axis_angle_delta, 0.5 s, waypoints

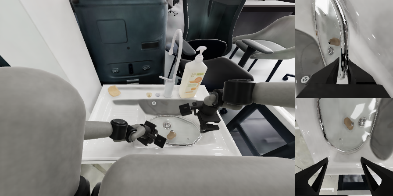R 345 -173 56, 0 1 -100, 100 1 0, 89. L 331 20 -66, 17 -56 -81, -77 43 -46, 20. Base. Camera 65 58 500, 69 2 -72, 2 -100 0

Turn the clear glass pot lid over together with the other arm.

right position: 0.1 0.0 0.3; rotation: 0.59 -0.28 0.76 2.0
left position: 0.4 0.7 0.6; rotation: -0.56 -0.70 0.44 8.9; gripper: 0.0
base: 0.0 0.0 0.0
